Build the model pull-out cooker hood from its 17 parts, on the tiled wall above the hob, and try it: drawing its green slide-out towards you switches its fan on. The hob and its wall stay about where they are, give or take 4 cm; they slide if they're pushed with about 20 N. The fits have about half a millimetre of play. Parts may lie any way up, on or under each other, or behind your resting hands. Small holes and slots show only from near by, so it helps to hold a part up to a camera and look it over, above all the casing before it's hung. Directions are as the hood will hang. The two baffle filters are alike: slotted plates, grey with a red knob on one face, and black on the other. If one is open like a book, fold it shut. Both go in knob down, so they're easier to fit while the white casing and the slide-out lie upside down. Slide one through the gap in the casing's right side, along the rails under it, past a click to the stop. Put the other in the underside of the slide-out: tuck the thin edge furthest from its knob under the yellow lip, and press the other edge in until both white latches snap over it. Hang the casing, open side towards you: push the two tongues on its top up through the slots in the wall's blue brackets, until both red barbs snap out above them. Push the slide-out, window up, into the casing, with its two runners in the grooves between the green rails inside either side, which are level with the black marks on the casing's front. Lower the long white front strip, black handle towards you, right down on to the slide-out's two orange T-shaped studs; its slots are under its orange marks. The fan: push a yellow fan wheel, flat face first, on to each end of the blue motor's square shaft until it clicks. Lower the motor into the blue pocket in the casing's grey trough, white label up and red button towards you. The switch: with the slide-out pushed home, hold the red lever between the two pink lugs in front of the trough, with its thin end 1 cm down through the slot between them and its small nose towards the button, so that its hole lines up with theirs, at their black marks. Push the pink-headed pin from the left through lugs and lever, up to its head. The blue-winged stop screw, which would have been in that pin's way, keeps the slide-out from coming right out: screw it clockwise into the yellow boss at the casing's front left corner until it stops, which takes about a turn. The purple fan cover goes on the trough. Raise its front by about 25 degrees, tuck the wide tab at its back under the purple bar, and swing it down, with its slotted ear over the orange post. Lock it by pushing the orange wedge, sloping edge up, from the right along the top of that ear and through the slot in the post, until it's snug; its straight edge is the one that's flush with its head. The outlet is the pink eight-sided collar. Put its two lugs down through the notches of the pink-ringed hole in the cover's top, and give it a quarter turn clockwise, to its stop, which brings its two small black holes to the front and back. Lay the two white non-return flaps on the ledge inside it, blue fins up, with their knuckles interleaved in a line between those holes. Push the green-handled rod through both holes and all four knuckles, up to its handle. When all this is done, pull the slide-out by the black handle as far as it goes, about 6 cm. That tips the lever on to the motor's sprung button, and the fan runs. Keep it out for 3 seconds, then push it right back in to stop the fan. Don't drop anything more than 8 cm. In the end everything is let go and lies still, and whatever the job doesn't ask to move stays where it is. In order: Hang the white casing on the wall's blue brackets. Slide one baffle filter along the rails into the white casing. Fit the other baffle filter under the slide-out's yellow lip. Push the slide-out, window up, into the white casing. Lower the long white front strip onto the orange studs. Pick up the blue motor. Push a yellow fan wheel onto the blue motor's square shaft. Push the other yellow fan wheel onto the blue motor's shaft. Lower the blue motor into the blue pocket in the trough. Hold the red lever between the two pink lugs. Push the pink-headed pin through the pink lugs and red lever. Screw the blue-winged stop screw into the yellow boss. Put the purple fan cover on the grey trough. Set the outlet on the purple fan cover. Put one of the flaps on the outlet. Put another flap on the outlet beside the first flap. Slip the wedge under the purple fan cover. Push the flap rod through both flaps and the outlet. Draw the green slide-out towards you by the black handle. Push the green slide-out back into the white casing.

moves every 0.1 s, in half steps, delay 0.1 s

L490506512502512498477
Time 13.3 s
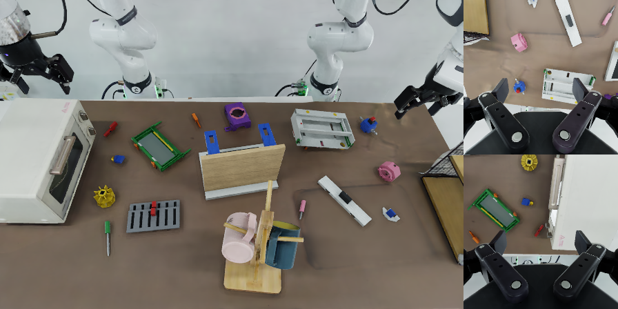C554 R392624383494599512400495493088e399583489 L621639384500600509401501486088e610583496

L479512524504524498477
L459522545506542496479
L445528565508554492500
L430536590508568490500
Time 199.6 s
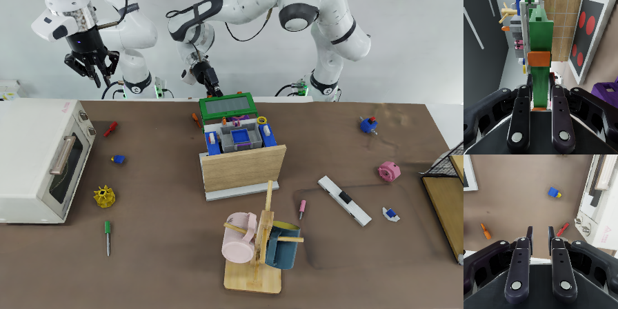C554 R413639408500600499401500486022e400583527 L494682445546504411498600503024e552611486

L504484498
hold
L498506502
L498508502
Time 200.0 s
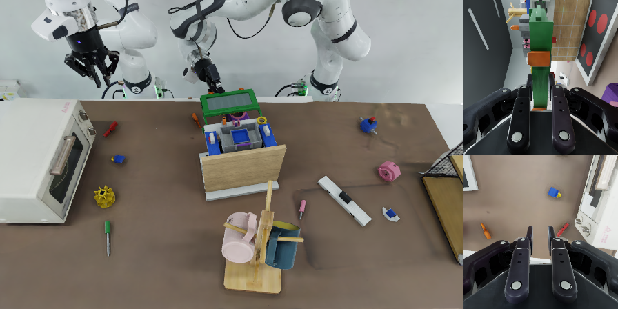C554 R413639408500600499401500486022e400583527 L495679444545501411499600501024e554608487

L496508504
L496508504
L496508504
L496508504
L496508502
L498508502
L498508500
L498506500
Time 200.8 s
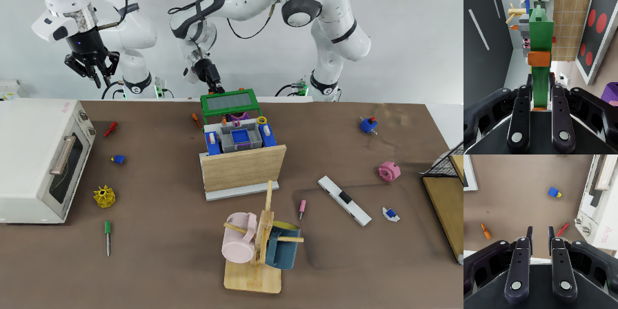C554 R413639408500600500401500486022e400583527 L495679445545501411500600501024e553609487

L496504500
hold
hold
hold
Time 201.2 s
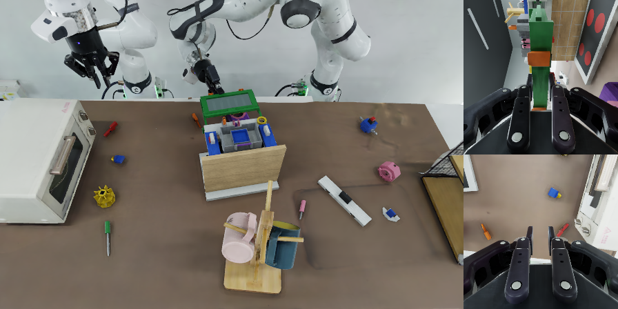C554 R413639407500600500401500486022e400583526 L495680445546501411500600501024e553609487

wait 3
L504498494500502500490
L504498488500504500490
L504498486
L506500486
L506500490
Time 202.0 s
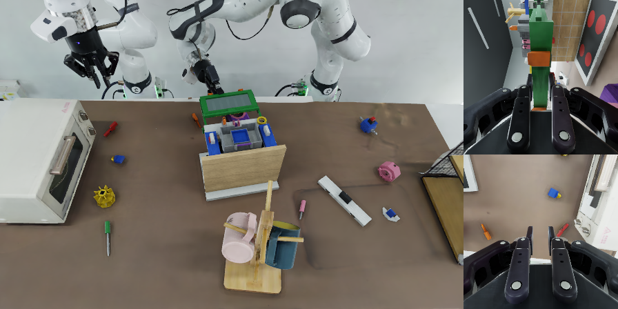C554 R413638407500600500401500486022e400583526 L495680444546501411499600500024e553610487

L506500492
L504500492
L504500492
L504500492
L504500494
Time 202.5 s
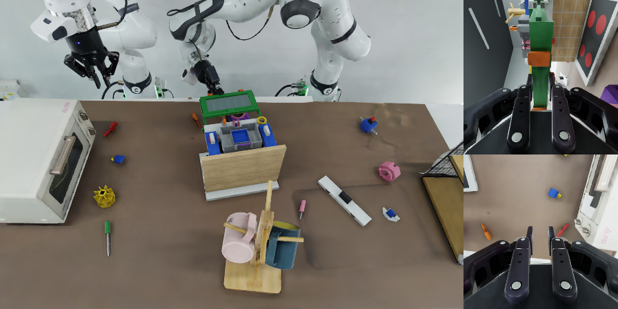C554 R413638407500600500401500486022e400583526 L495680444546501411500600500024e553610487

L504496494
L504492498
L502490500
L502490502
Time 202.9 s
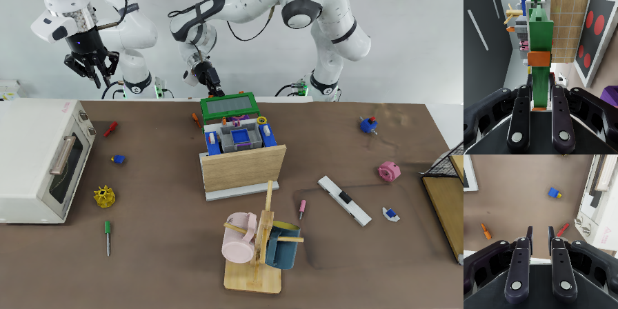C554 R413639408500600500401500486022e400583526 L495681443545501411500600501024e554609486

L500494504
hold
hold
L502506500
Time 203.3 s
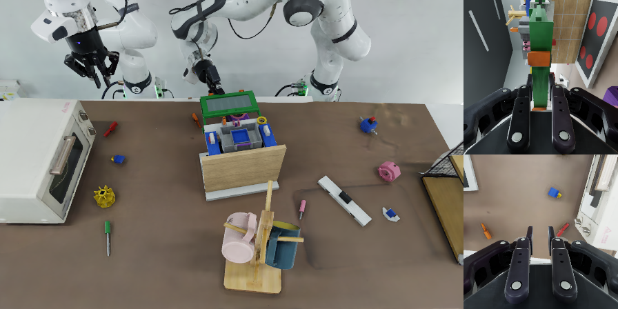C554 R413639408500600500401500486022e400583526 L495679443544501410499600501024e555608487

L502504500
L500504500
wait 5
L500504498
L500502496
L500502494
L500500494
L500502494500498498490
L500502494
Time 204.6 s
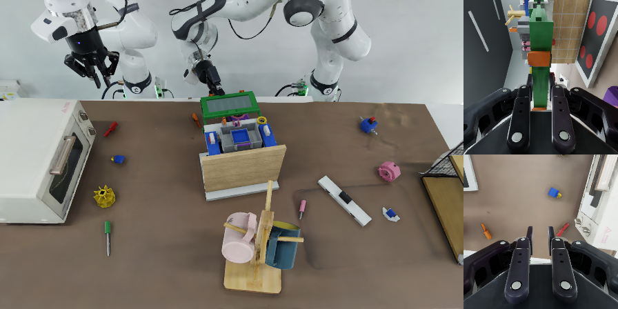C554 R413639408500600500401500486022e400583526 L495679442544501410500600501024e555608487

L498502494
L498504496498500502490
L496504496
L498504496498500506490
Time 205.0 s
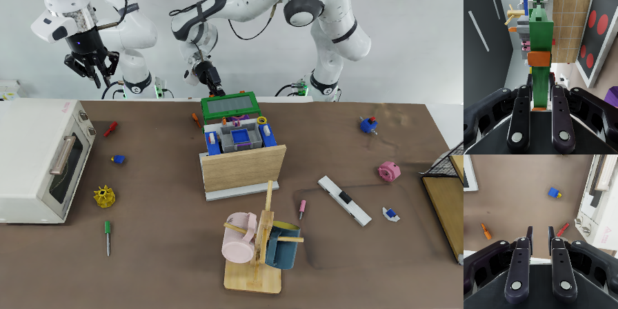C554 R413639408500600500401500486022e400583526 L496679442545501410500600501024e555608486

L498504496498500504490
L500502496
L500500496498500500490
L502498496
L500496496
L498496496
L498496494498500502490
L496496494498500504490
L496498494
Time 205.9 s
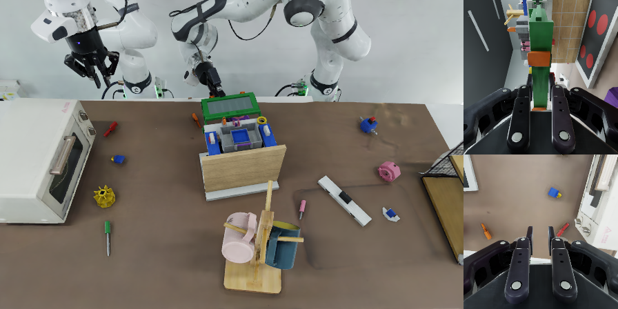C554 R413639408500600500401500486022e400583526 L496680441545501411500600502024e555608486

L496500494
L496500492
L498498490
L498498488
L500496488
L500496486
L500494486496502502490
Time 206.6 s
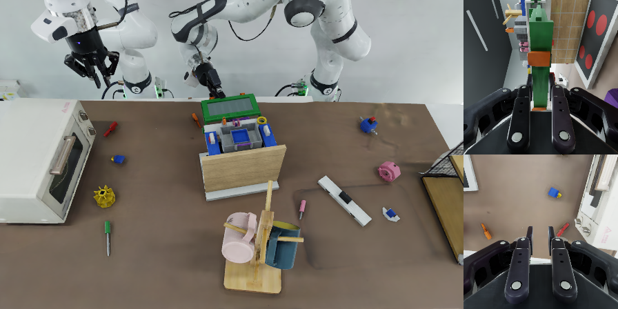C554 R413639408500600500401500486022e400583526 L496680440545502411500600502024e555608486

L500494486
L500494486
L500494486
L500494486
L500494488
L500494488
L500494488
L500494490
L500494490
L500494490
L500494490
L500494490
L500494490
L500494490
L500496496
L498496502498500500490
L498498508
L498498516
L495500522
L495502528500500500490
L495502528
L495502528
L495502528
L495502528
L495502528
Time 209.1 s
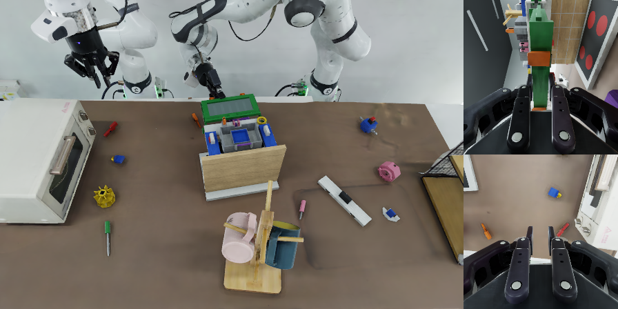C554 R413639408500600500401500486022e400583526 L496680440545502410500600502024e555608486

L497502524
L502502514
L506502504
L510502496500492500490
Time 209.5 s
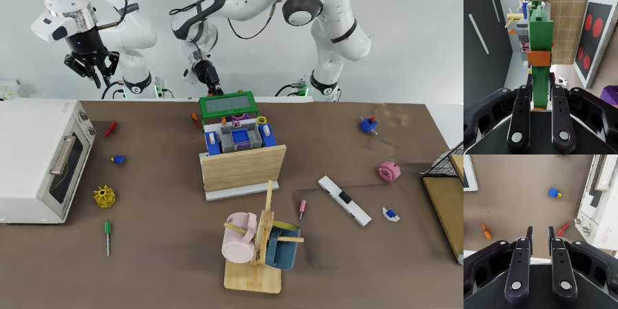C554 R413639408500600500401500486022e400583526 L494680444543501410500600502024e554608488

L508502494500494500490
L504504496
L500504500
L498504502
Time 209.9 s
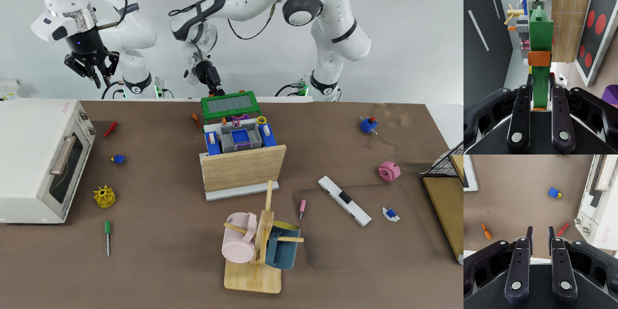C554 R413639408500600500401500486022e400583526 L496680443545501411500600501024e554608488

L498504502
L498504502
L498504502
L498504502
L498502502
hold
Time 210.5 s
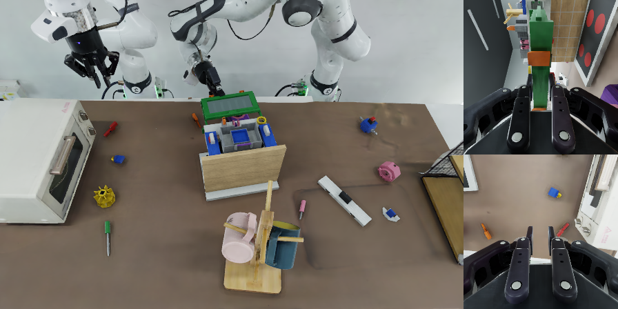C554 R413639408500600500401500486022e400583526 L496681443545501411500600502024e554608487

hold
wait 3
L500498498498502500490
L498494496496506502490
L498494496496506502490
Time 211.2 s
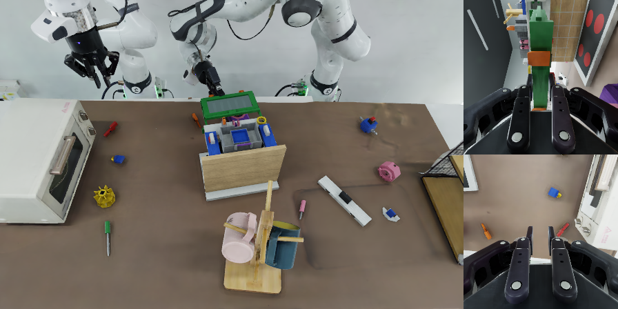C554 R413639408500600500401500486022e400583526 L495681443545501411500600502024e553609487

L498494496496506500490
L498494496498506500490
L498494496498506498490
L498494496498506498490
L498494496
L498494496
L498494496
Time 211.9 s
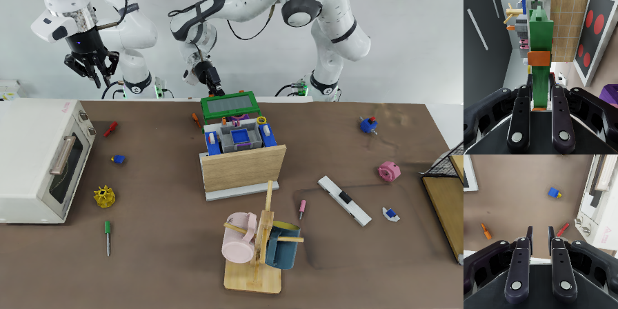C554 R413639408500600500401500486022e400583526 L495681443545501411499600501024e553609487

L498494496
L498494496
L498494496
L500494496
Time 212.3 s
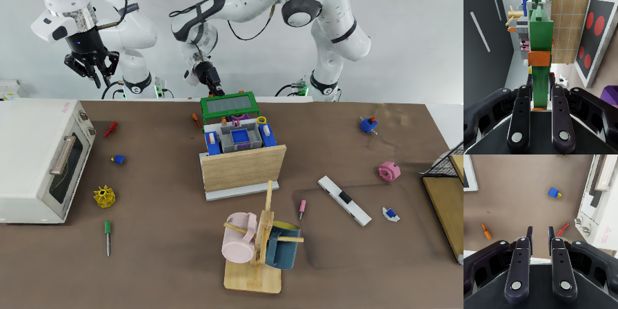C554 R413639408500600500401500486022e400583526 L495681443543500410500600500024e554608487

L500494496
L500496496
hold
hold
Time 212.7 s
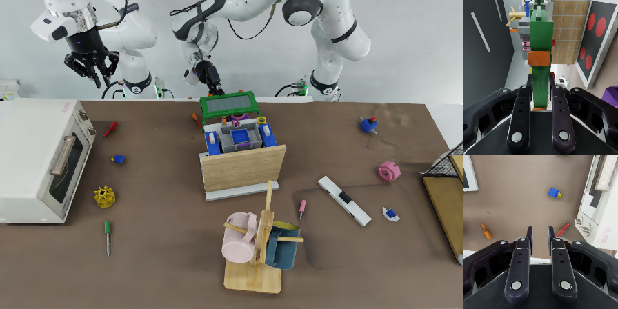C554 R413639408500600500401500486022e400583526 L495680443543500410499600500024e554608488

hold
hold
hold
hold
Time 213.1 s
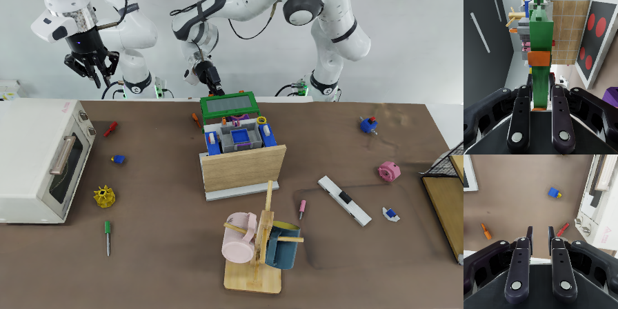C554 R413639408500600500401500486022e400583526 L495680443543500410500600500024e554608488

hold
L500500500
L500500498
L500498496
L500498494
L500498494
L500500494500498498490
L498500494498500500490
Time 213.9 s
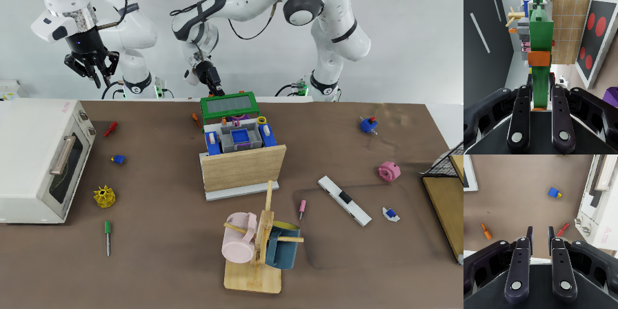C554 R413639408500600500401500486022e400583526 L495680442543500410500600500024e554608487

L498502494
L498502494498500504490
L498502496498500506490
L498500496
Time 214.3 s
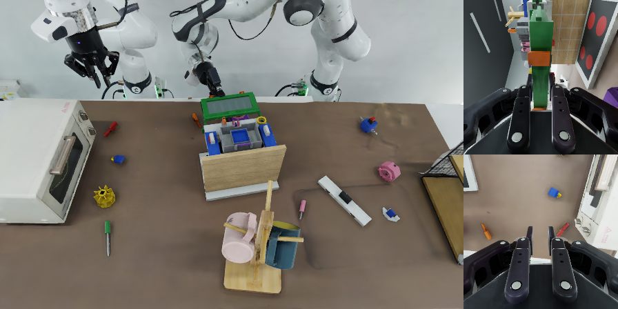C554 R413639408500600500401500486022e400583526 L496680442543500410500600501024e555608487

L500498496498500504490
L502496496498500502490
L502496494498500500490
L500496494
L500496494
L498496494498500502490
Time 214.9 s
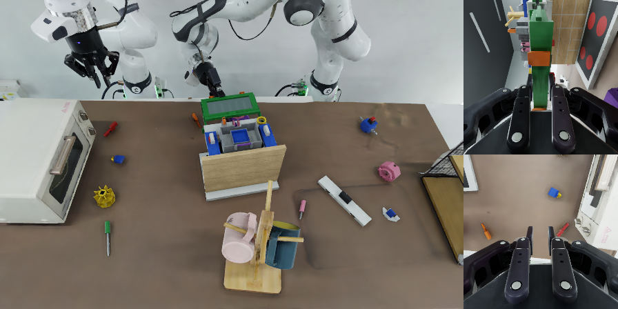C554 R413639408500600500401500486022e400583526 L496680441543500410500600501024e555607487

L496496494498500506490
L496498494
L496500494498502504490
L498500492
L500500490
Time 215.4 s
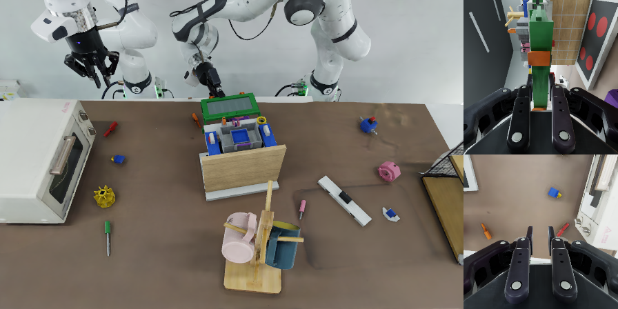C554 R413639408500600500401500486022e400583526 L496680441543501410500600501024e555607487

L500500490
L502498488
L502498488
L502498488498500500490
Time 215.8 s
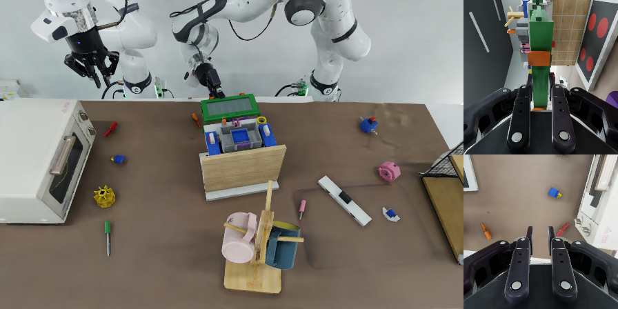C554 R413639408500600500401500486022e400583526 L496680440544501410499600501024e555607487

L502500492
L500500494
L500500496
L500500496
L500500496
hold
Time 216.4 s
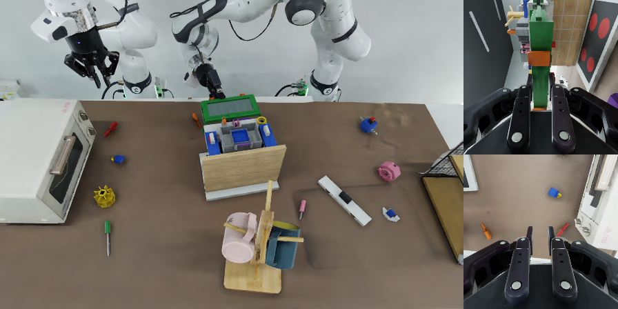C554 R413639408500600500401500486022e400583526 L496680439544500410499600500024e555607487

hold
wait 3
L502500492
L504500484
L505500476
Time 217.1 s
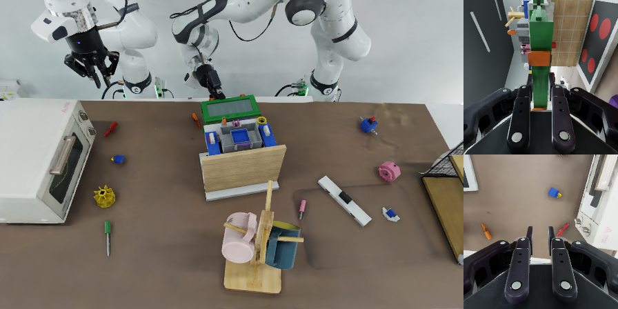C554 R413639408500600500401500486022e400583526 L496680438544500410500600500024e555607487

L507500472
L509500468
L509500468
L507500470
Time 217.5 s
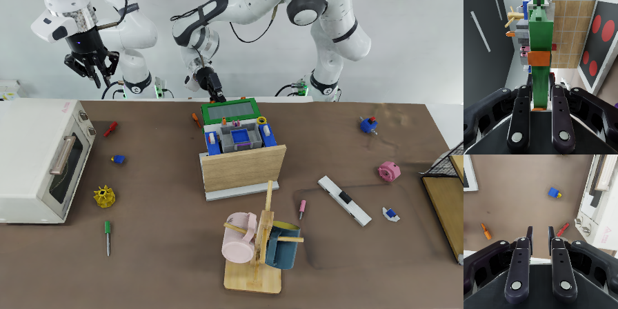C554 R413639408500600500401500486022e400583526 L497680434544499410500600499024e556607486

L507500472
L504500480
L504500490
L502500496
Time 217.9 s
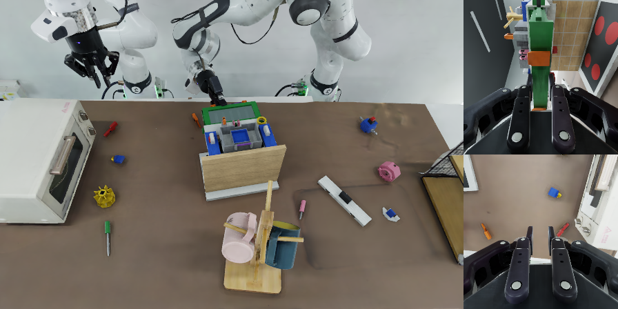C554 R413639408500600500401500486022e400583526 L498680430544499410499600499024e557606485

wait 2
L502500492
L504500482
L507500474
L507500470
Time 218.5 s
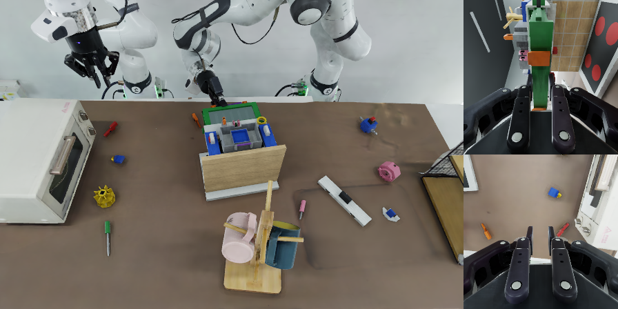C554 R413639408500600500401500486022e400583526 L498680429543500410499600499024e558606485

L507500470
L507500470
L507502472
L507502472
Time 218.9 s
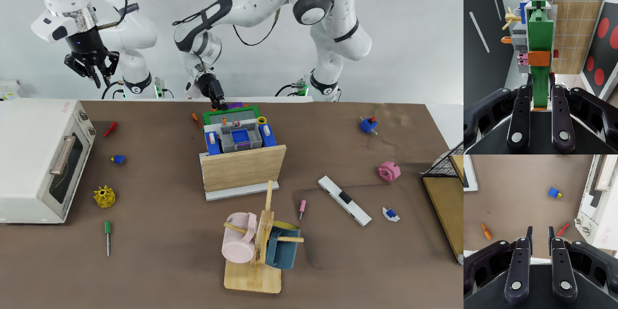C554 R413639408500600500401500486022e400583526 L499680424543500410499600500024e559605484

L504502480
L502502488
L502502494
hold
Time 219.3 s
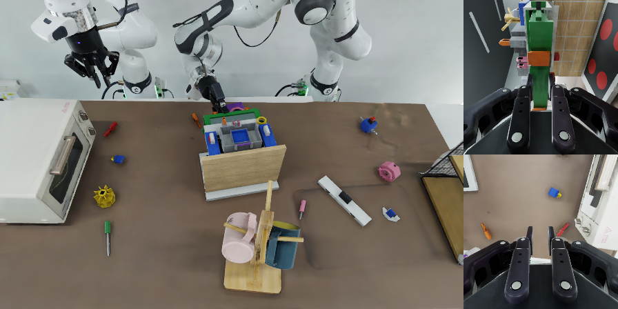C554 R413639408500600500401500486022e400583526 L499680422543500410499600499024e560605483

hold
L500502498500500500514
L500502498500500500510
L500502500500500500510
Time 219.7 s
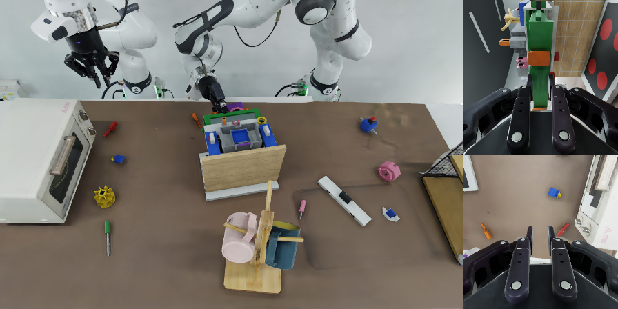C554 R413639408500600500401500486022e400583526 L499680422543500410500600499028e560605483

hold
L498504502
L498504504
L498504504
L498502504
L498502504
L498502502
L498502502
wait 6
L496502510
L492502520
L485502536
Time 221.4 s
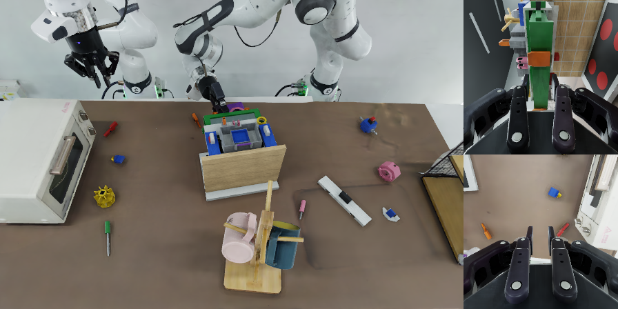C554 R413639408500600500401500486022e400583526 L499680422543500410500600500034e560605483

L479502548
L483478552504498498500
L489454554506496496500
L517422536518500490500
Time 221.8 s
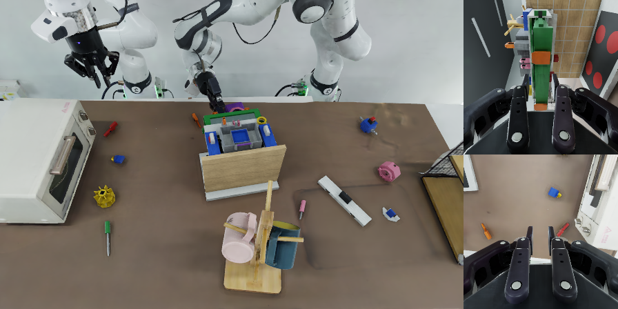C554 R413639408500600500401500486022e400583526 L495679427539500408499600499034e560604486

L544394517530506485500
L578390488542514481500
L611394465548520479500
L643410447551524475500
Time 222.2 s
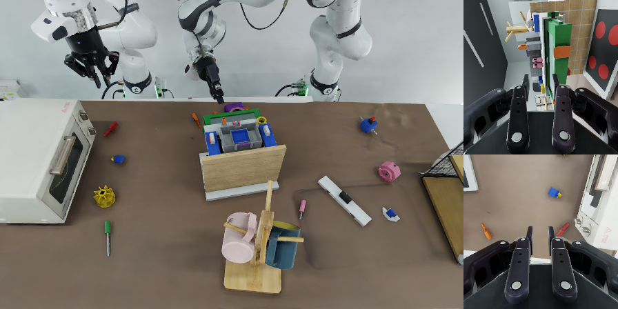C554 R413639408500600500401500486022e400583526 L496668429535512407505599515034e571595494

L659424440549526475500
L669444438549528475507
L672458436549530475507
L666476436551530477506
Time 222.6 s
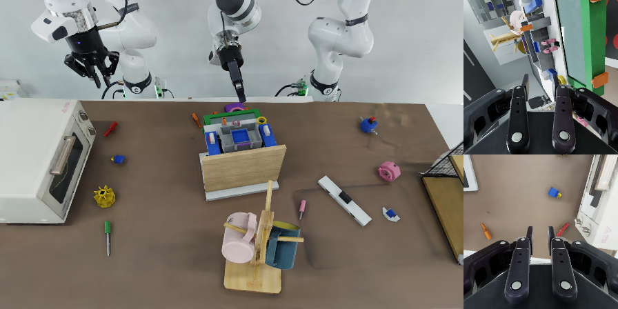C554 R413639408500600500401500486022e400583526 L515658418523534409521589539037e598583518

L656490434552528479500
L644506431554528479500
L634514429554528479500
L626524427554530479500
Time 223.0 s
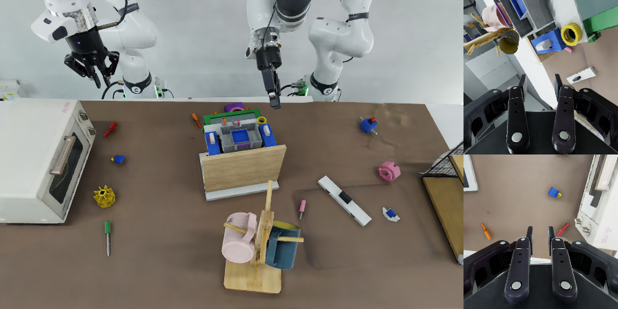C554 R413639408500600500401500486022e400583526 L539656406515556418539573557041e614584533

L620530427554530481500
L614538429554530481500
L608544426552530481500
L600552420552530481500
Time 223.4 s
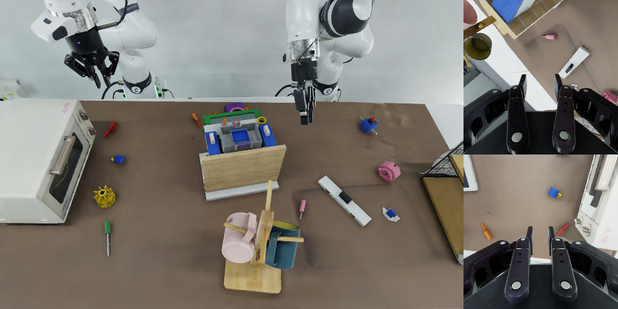C554 R413639408500600500401500486022e400583526 L562660394512575434554551567041e621584529

L592560412550528481500
L588574406550526481500
L586586402550524479500
L580600404549524477500
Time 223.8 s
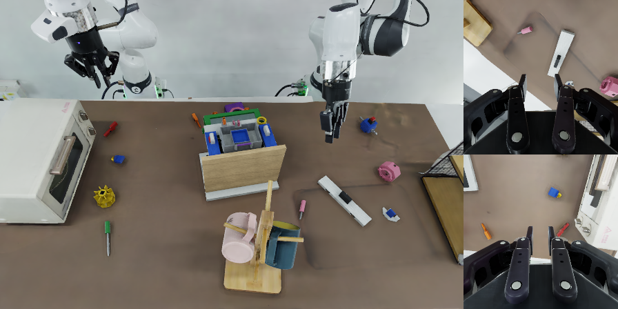C554 R413639408500600500401500486022e400583526 L580668384509587452568530567041e622583520

L576608406545522477500
L562618415538518479500
L550624425534516483500
L531620439526512487500
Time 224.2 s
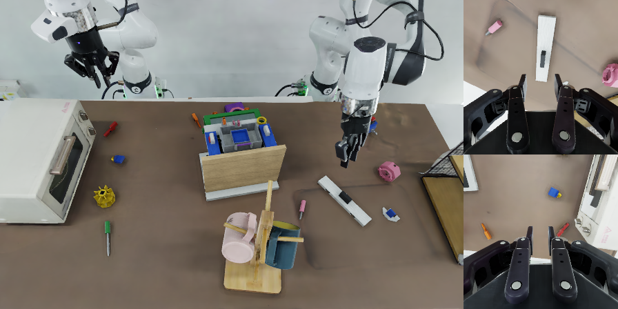C554 R413639408500600500401500486022e400583526 L595686374513595471577509563041e613583501

L519616448520510488500
L511598454512506492500
L507584460508504494500
L507554466
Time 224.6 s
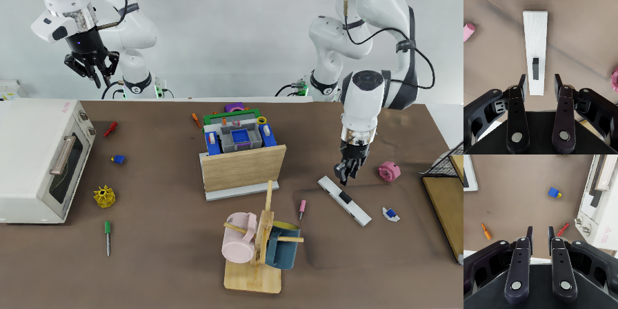C554 R413639408500600500401500486022e400583526 L597700370515596478580501560041e604585490

L505530472
L503512476
L500504480
L500504482
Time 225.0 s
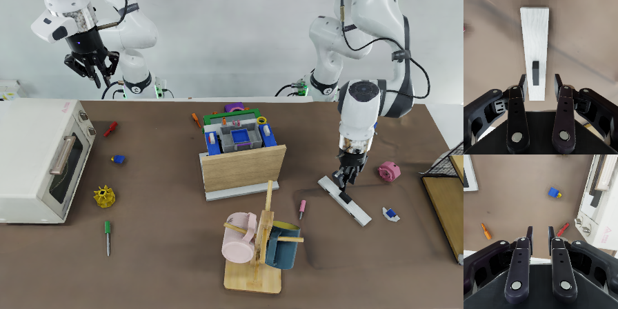C554 R413639408500600500401500486022e400583526 L598704368517596479580499560041e601586486

L500506484
L500508486
L500508490
L498508494
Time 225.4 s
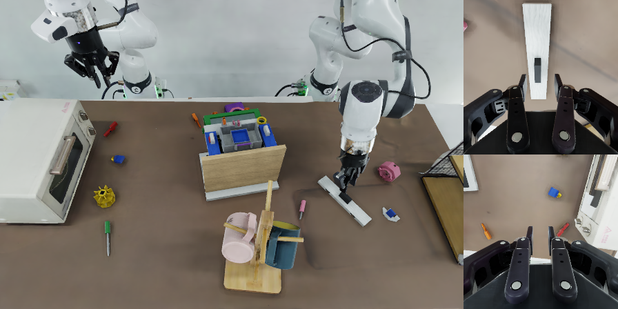C554 R413639408500600500401500486022e400583526 L598704367516596479580500560041e600587485

L498504498
hold
L500498504
L500496506
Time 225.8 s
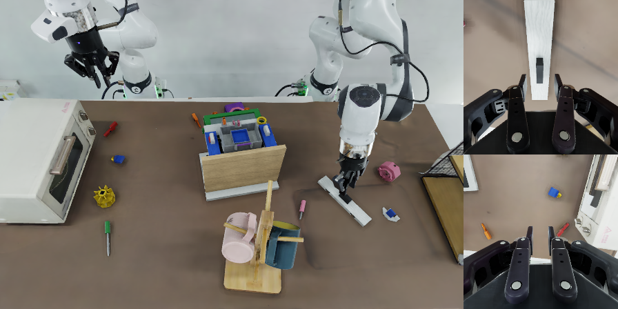C554 R413639408500600500401500486022e400583526 L597705366517596479580499560041e599588483

L500496506
L500496506
L500496504
L500496504
L498496504
L498496504
L500510502
L502524498498500504500
L504534496
L506544492
